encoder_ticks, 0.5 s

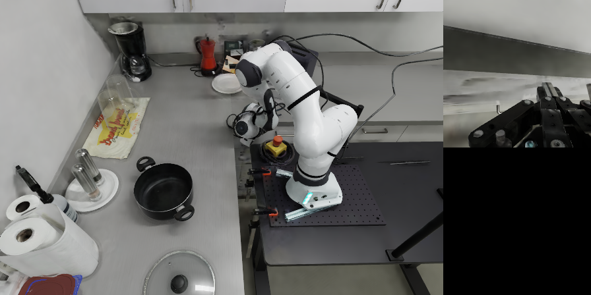R joints -50 58 -17 -115 -110 148 -41, 86 -524 -85, -44 -60 -67, -87 11 47, 0. Camera 349 607 1000, -1 -68 -73, -100 2 0
1478,2711,1851,736,794,3736,1576,0

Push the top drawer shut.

1492,2751,1841,772,763,3703,1603,0
